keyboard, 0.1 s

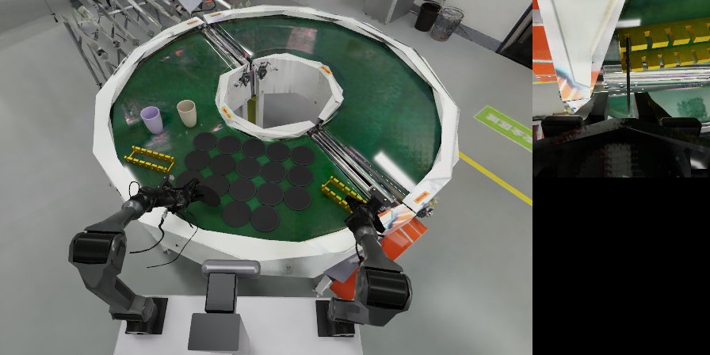R 379 886 465, 44 73 52, -67 -12 74, 24. L -220 904 531, 55 69 46, -57 72 -40, 4. Camera 1011, 2 83 56, 100 -3 0

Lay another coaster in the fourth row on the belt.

R> x1 L> f1 x4
